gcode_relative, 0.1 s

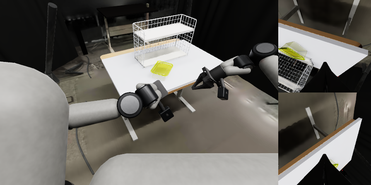R 482 -197 103, 9 62 -78, -18 78 60, 0. L 433 6 98, 61 -4 -79, -41 83 -36, 0. Base. Camera 64 58 500, 70 0 -72, 0 -100 0

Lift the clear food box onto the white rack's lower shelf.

M100 (base) 3.0 -3.8 0.3
